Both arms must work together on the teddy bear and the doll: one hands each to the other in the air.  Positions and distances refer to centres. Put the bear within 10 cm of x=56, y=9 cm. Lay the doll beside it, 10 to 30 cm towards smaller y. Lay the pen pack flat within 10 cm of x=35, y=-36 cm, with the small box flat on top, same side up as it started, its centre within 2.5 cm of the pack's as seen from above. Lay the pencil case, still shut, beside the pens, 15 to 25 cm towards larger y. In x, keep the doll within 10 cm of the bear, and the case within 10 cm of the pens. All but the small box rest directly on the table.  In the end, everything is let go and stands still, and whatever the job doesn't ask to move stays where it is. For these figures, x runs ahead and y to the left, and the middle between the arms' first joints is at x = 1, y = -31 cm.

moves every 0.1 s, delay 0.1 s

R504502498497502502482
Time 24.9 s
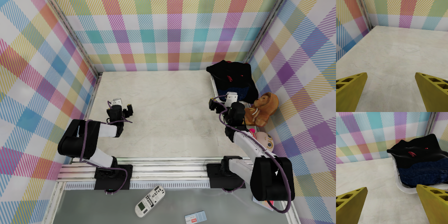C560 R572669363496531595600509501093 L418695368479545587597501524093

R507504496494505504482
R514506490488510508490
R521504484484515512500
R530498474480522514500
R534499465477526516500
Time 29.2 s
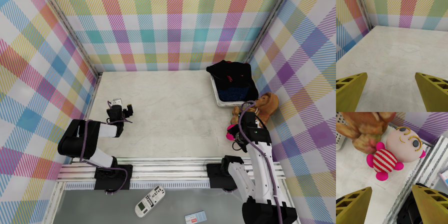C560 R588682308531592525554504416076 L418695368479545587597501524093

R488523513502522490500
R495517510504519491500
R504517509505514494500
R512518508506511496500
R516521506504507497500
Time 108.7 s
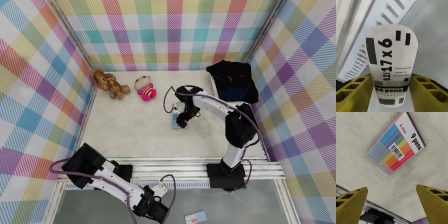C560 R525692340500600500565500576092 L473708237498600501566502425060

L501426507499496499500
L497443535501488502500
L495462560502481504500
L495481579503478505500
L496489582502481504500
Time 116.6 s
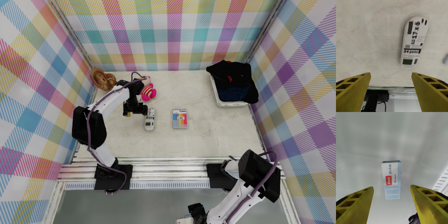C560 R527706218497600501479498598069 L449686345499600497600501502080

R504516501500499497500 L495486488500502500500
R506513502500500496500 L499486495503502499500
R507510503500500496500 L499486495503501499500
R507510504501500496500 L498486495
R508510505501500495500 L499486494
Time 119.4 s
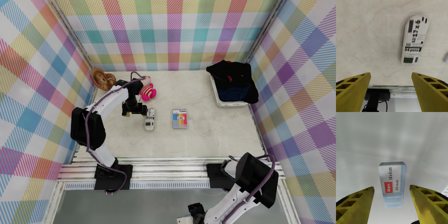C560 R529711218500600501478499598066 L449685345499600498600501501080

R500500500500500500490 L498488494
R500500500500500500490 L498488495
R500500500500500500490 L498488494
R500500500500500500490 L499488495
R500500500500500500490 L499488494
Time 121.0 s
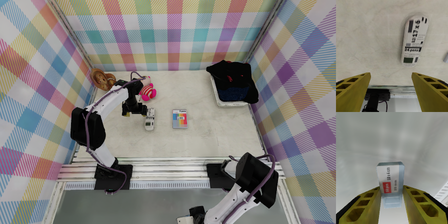C560 R529709218501600502478498598037 L449685345499600498600501501080

R491424506498505502500 L499488494
R479438527500516500500 L498488494
R469456546501526498500 L498488495
R463474563502533498500 L499488494
R462482568502535499500 L499488494
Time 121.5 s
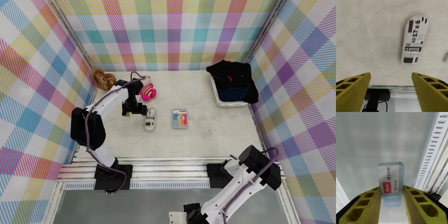C560 R518690225500600499497501600037 L449685345499600498600501501080

R465485569501533500500 L498488494
R466485570500532502500 L498488494
R470486572500530502500 L499488494
R474488573500529502500 L499488494
R479490574500527502500 L498488494
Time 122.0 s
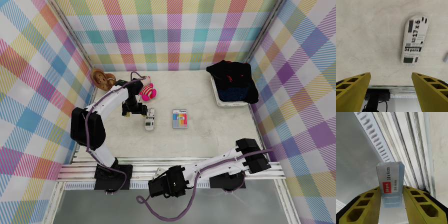C560 R503689256502600499545500590037 L449685345499600498600501501080

R483493575501525501500 L498488494
R488495576501524500500 L498488494
R490495577501524500500 L499488494
R496495577501523500500 L499488494
R501494578501523500500 L498490494
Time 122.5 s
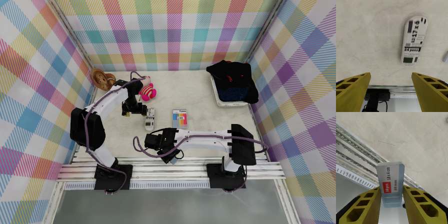C560 R497689290501600499577500564037 L449684345499600499600501501080

R508495577501523500500 L498494494
R512495577501523500500 L498495494
R518496575501523500500 L498495494
R521496574501523499500 L498495494
R524496567501521499500 L498495494
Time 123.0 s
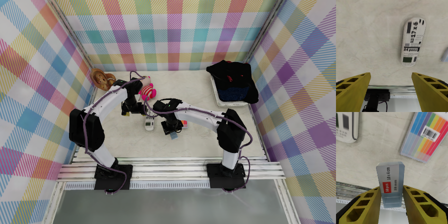C560 R502691324500600499595500532037 L449684345500600500600500501080

R525496561500520499500 L498495494
R524499548500517499500 L499495494
R522502539500515499500 L499497494
R517506526500511499500 L499500495
R511509519500508499500 L499501496
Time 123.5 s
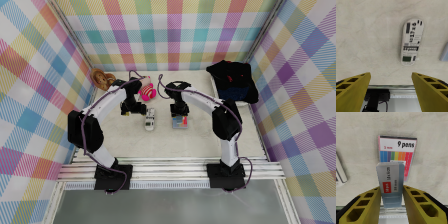C560 R513693347500600499600500507037 L449682344500600501600500500080

R504512514501506500500 L499501496
R500515513502505501500 L499501496
R498518511503504501500 L499501496
R499522507503503500500 L499501496
R499525505502503500500 L499501497
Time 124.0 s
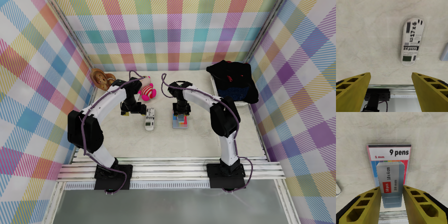C560 R516699351501600498600499502037 L449682344500600501600500500080

R498526505502503500500 L500501497
R497523506503503501500 L500501498
R497520506503502501500
R497512506503502501500
R497506506503502501500
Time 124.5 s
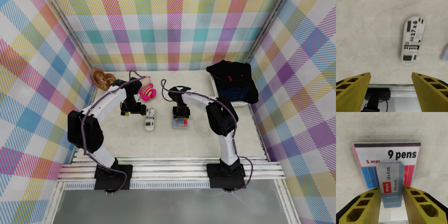C560 R516708351501600497600499501037 L448682344500600500600500500080

R498503505502502500500
R499503503
R499502503
R499502502
R499502502
R499502502
R499502502
R499502502
R499502502
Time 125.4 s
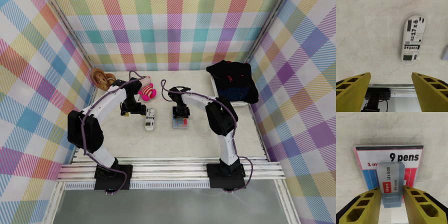C560 R516709351500600499600500501037 L448682343500600500600500500080

R499502502
R499502502
R500502502
R500502502501500500523
R500502502501500500523
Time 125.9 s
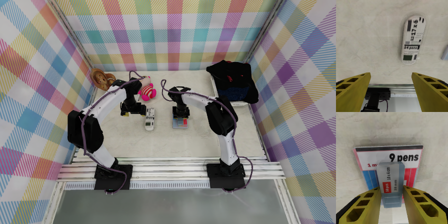C560 R515709352500600499600500499041 L448682343500600500600500500080

R500500501501500500515
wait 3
R499493501
R499486501
R499469501
R499452501
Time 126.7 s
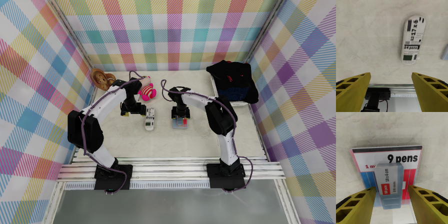C560 R516709352501600499600499499060 L448682343500600500600500500080

R500431496502499500500
R503417488503499499500
R506416473510500499500
R506418461517499499500
R507438455520499499500
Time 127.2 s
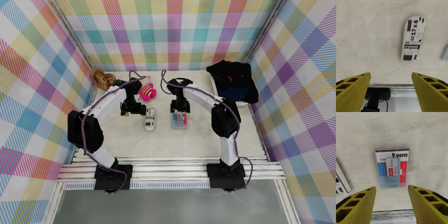C560 R513690352499600505600502499060 L448682343500600500600500500080

R509461458520500498500
R510483473517503498500
R506492487516504500500
R502491499513503502500
R501486504511502503500
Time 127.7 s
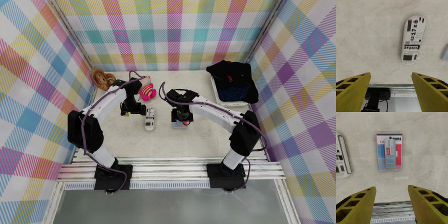C560 R515682336502598519600498501060 L448682343500600500600500500080

R501485503506502502500
R504487499502501501500
R504487497
R503487499
R503487499
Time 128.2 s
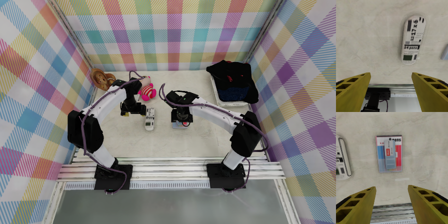C560 R515682336502598522600499499060 L448682343500600500600500500080

R503487499
R503487498
R503487498
R503487499
R503487499
R503487499
R503487499
R503487499
R503487498
R502487498
R502488499
R503489499
R502489499
R502489499
R502489499
R502489499
R502489499
R502490500
R501492501
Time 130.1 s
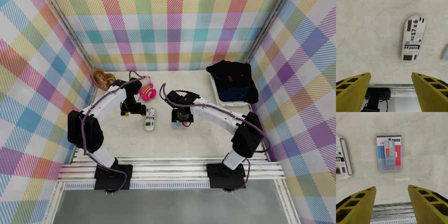C560 R515681335501597522600499499060 L448682343500600500600500500080

R500496501
R500498501
R500498501
R500499502
R500498502
R500498502
R499498502
R499498502
R499498502
R500499502
R500499502
R500499502
R500499502
R500499502
R500499502
R499499502
R499499502
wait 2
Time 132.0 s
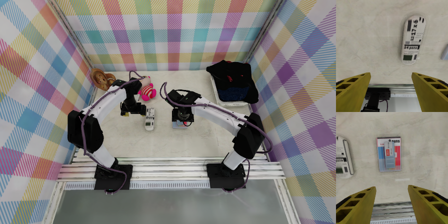C560 R515679336501597523600500499060 L448682343500600500600500500080

hold
hold
hold
hold
hold
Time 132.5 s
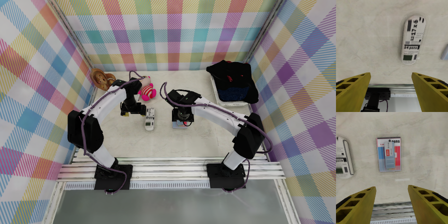C560 R515679336501597523600500499060 L448682343500600500600500500080

done
